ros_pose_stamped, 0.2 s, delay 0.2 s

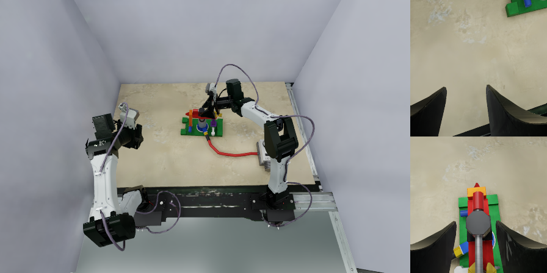R 421 18 174, 10 95 -29, 99 -12 -6, 49. L 244 309 221, 69 -23 -69, -34 -94 -2, 50. Camera -163 8 966, 48 0 -88, -1 -100 -1
right_pose: {position: {x: 0.4207, y: 0.0177, z: 0.1744}, orientation: {x: -0.614, y: -0.520, z: -0.428, w: 0.412}}
right_gripper: {position: 0.0494}
left_pose: {position: {x: 0.2437, y: 0.3091, z: 0.2211}, orientation: {x: 0.904, y: -0.160, z: 0.392, w: 0.060}}
left_gripper: {position: 0.0498}

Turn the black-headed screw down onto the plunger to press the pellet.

right_pose: {position: {x: 0.4234, y: 0.0201, z: 0.1754}, orientation: {x: -0.604, y: -0.530, z: -0.441, w: 0.400}}
right_gripper: {position: 0.0503}
left_pose: {position: {x: 0.2397, y: 0.3051, z: 0.2181}, orientation: {x: 0.906, y: -0.163, z: 0.384, w: 0.072}}
left_gripper: {position: 0.0499}
